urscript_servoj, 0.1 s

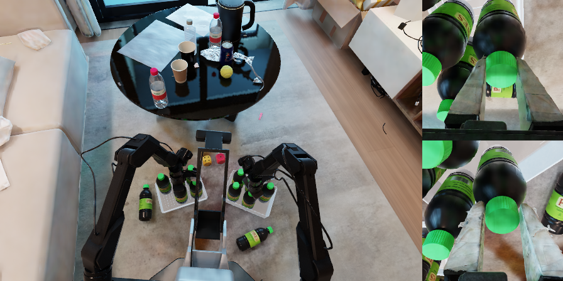R joints 28 107 -68 2 -28 74, 332 -197 186, 3 -11 -99, -83 -55 4, 30. L joints -30 111 -80 11 23 58, 339 157 191, -2 1 -100, -97 -23 1, 30. Camera -80 -4 1309, 53 2 -85, 6 -100 2
servoj([0.4853, 1.8606, -1.1793, 0.0326, -0.4830, 1.2829]) # right
rq_move(178) # right
servoj([-0.5236, 1.9409, -1.3998, 0.1938, 0.3994, 1.0147]) # left
rq_move(179) # left

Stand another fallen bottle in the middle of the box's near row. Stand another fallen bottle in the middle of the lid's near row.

servoj([0.4891, 1.8541, -1.1826, 0.0155, -0.4822, 1.2781]) # right
rq_move(206) # right
servoj([-0.5294, 1.9444, -1.3945, 0.1833, 0.3997, 1.0154]) # left
rq_move(207) # left
